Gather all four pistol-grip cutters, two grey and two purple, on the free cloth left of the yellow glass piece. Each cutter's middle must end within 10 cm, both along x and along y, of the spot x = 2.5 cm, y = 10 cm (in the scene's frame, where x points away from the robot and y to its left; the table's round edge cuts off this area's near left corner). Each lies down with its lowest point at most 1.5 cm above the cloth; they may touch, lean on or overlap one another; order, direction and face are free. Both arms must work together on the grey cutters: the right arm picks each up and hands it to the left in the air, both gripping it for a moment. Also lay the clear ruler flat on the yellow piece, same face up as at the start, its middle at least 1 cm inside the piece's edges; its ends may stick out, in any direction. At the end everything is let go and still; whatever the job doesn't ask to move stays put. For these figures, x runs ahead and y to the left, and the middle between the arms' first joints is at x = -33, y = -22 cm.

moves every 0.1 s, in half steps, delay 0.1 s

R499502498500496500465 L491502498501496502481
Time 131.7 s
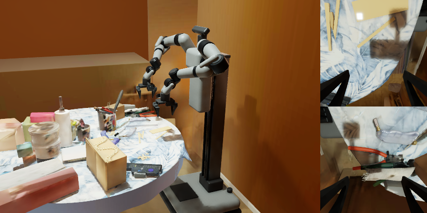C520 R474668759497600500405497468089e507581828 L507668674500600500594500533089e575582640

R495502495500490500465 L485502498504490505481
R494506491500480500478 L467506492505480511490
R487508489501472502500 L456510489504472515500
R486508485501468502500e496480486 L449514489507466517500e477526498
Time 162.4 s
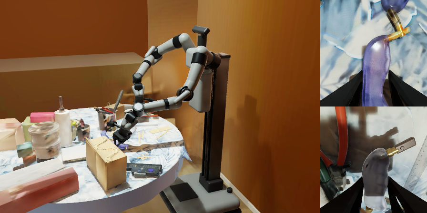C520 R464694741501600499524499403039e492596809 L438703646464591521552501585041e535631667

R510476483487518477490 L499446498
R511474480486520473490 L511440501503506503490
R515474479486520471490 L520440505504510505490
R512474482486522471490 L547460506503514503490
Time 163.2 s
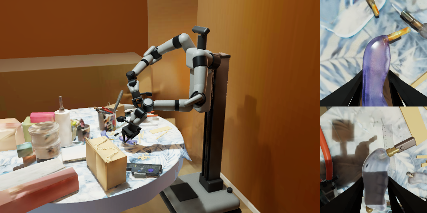C520 R467684734530593479496479402039e492597809 L452697647466591523559501581041e553636657

R509486487491514482490 L542476509503514503490
R509486487491512482490 L551486505502514501490
R514480482487516475490 L559482511502518501490
R508484490491514482490 L544480511502516501490e547484475
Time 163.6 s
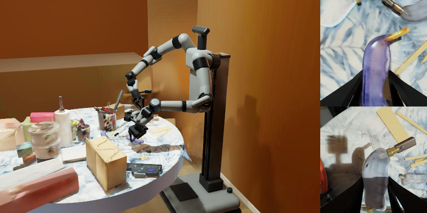C520 R469680731541586468482473405039e492598809 L463696649468591526564501576041e564637653

R509486489491514482490 L548484508501514502490e549482476
R512480484489518476490 L555478510499518504490
R511486487492514479490 L539480506499514504490
R506486490493514481490 L544486502499512502490
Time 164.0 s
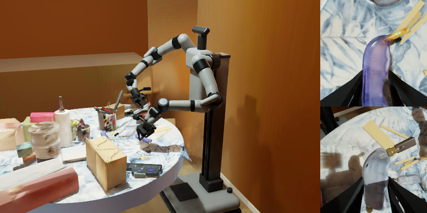C520 R472675727549576458469470410039e492599810 L475695650471591530571499571041e575635649

R507482488489518476490 L553480510499516504490
R506486490491516482490 L541480507497514505490
R506488492493516481490 L546490508499514502490
R508480485489520474490 L553482512500518506490
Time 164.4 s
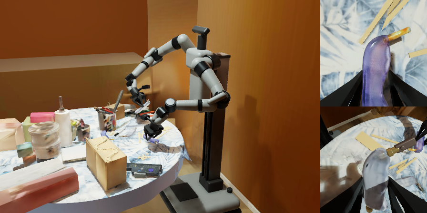C520 R473672725554567449457469415039e493600811 L485695651474591532575499566041e585632647

R509484487490514480490 L539482508497514505490
R511488487492514479490 L544490511497514503490
R512480482489518476490 L552486517499518504490
R511484487491514482490 L540486510497514505490e539466489
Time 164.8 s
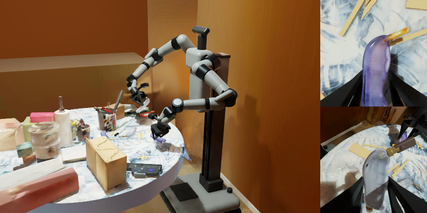C520 R474668722556555438444471423039e494601812 L496694652475591534580499559041e595629647

R509486489490514480490 L546494516501514502490e540470495
R510480485489518474490 L555488518499520504490
R511486487490514480490 L543490513499516502490
R513486486490514480490 L558504532505516496490
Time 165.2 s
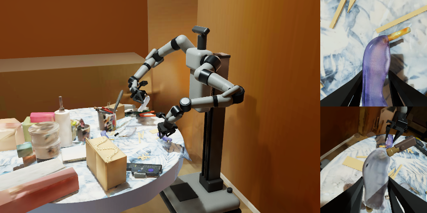C520 R475663719556542429432474431039e495602814 L505693651475591533584504554041e604625647

R510480483489518474490 L563498533506520498490
R509486487492514479490 L541490520502516501490
R509486487492516479490 L529504523504512499490
R510478483489520474490 L523508516500512500490
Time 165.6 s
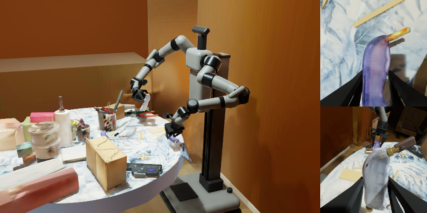C520 R477660716554530421423480440039e496604816 L515695654479590537588501548041e613628653

R514474482486520471490 L511512511499510502490e509520518
R512480484488518472490 L503516510500508500490e502520514
R509488489492514477490 L496508509502506501490
R508490490493512483490 L489494497499506502490
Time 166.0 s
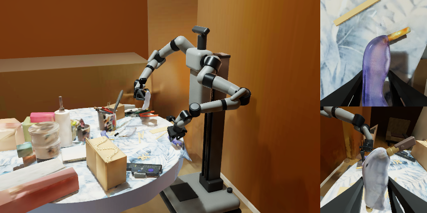C520 R479654712547512413413490452039e498605818 L519701656481590539589500545041e615631656

R506490490494512485490 L489496497
R506492492494510487490 L490498501
R505494495496508486490 L487496499499504504490e495510505
R503496497497508488490 L485494498498504507490e496512507
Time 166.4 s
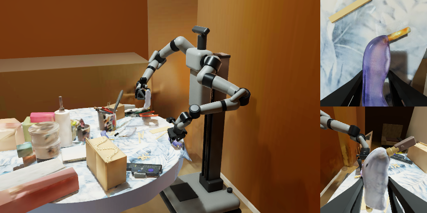C520 R480652710542506410410494457039e499605819 L520703656482590539589498545041e614632656

R503498497498504492490 L485490500497504505490
R503498497498504492490 L489492499
R505496495495506491490 L492496500
R507496494495506491490 L492498500
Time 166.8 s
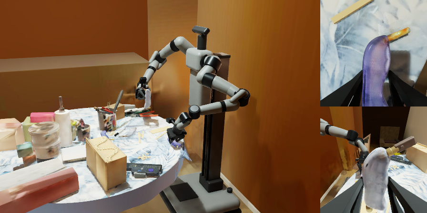C520 R480651709540502408408498460039e499606819 L518703656481590538589500545041e614633657

R504502499498504494490 L493496498e498510507
L493496498e500510506
L496496499
L496496499
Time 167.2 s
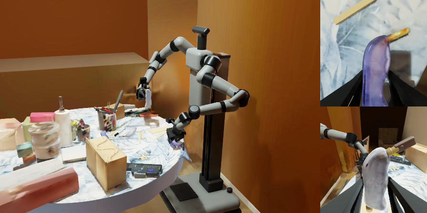C520 R481651709538501408408499462039e500606819 L518703656480590538590501544041e614634657

L498496501
L498496501
L498496501
L498496499
L498496501
L498496499
L498496501
L498496501
L498496499
L498496499500502500528
L498496499500502500527
L498496501500502500525
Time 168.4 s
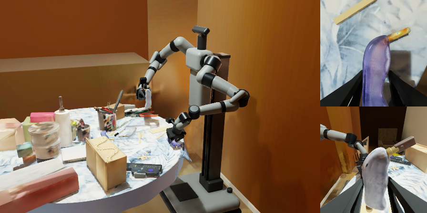C520 R480650709538500407407500462039e500607819 L517703656480590538590501545051e613634657

L499496504500504500507
L499496504
L499496504
L499496504
L499492504
L501490504
L498466507502502501500
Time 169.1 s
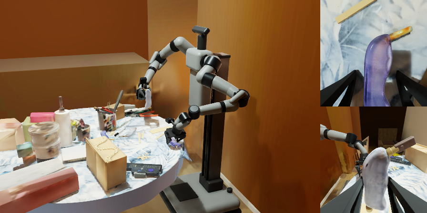C520 R480651709538500407407500462039e500607819 L517703655480590538590501545065e613634658

L492446510505502503500
L476430525517502508500
L470432535526502512500
L459436540531502516500
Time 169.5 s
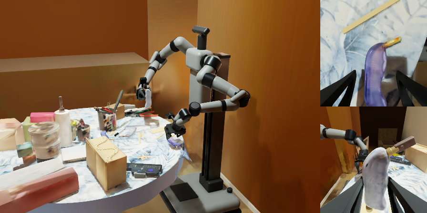C520 R480651709538500407407500462039e500607819 L516695658479587545590499544066e614635659

L454438544532504518500
L453442548534506520500
L456444543534504518500
L454444544536504517500
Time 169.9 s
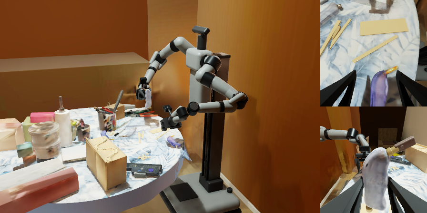C520 R480651709538500407407500462039e500607819 L509685668471571564590499543066e611639660

L454442544534504520500e474504488
L453440542534504520500e474504488
L450442538532500520500
L445442536533498522500
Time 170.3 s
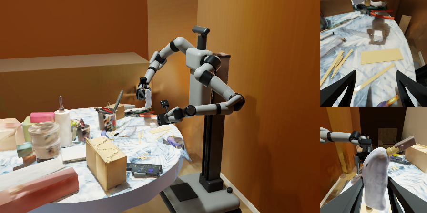C520 R480651709538500407407500462039e500607819 L502677679468549581592496538066e606641660

L445440536535498522500
L445438536535498522500e466518503
L447436535533498522500e466518505
L448442537531496521500
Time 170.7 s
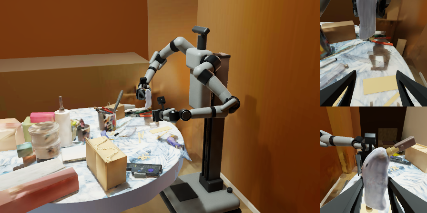C520 R480651709538500407407500462039e500607819 L494668689466523591593496536066e600646662

L447446541530496519500
L461462523518494514500
L464472527507494511500
L464478535504494507500
